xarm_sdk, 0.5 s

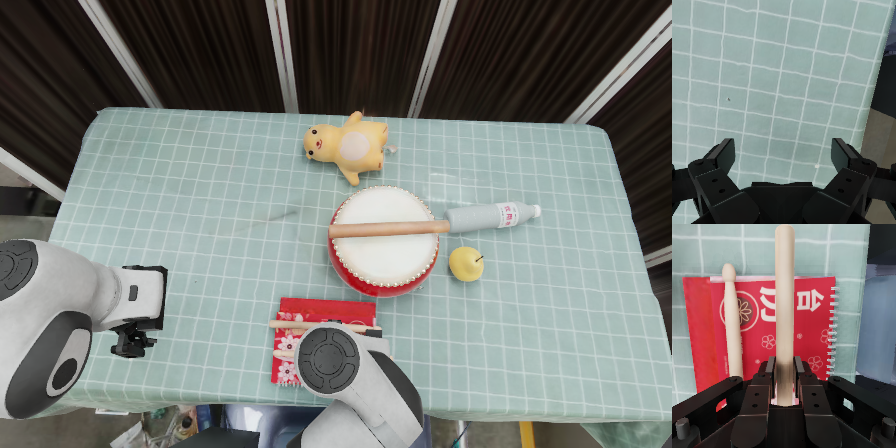R 280 -3 74, 4 -2 -100, -100 -5 -3, 15. L 314 331 150, 0 0 -100, -98 -19 0, 85. Camera 262 -3 827, 36 3 -93, 11 -99 1
right.set_servo_cartesian([280.3, -3.0, 74.0, -178.0, -1.0, -87.1])
right.set_gripper_position(153)
left.set_servo_cartesian([313.9, 331.0, 149.9, 179.9, 0.1, -79.2])
left.set_gripper_position(847)

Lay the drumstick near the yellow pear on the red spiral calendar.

right.set_servo_cartesian([283.2, 17.7, 43.6, -179.7, -0.1, -87.2])
right.set_gripper_position(2)
left.set_servo_cartesian([313.7, 331.1, 149.7, 179.9, 0.1, -79.2])
left.set_gripper_position(849)
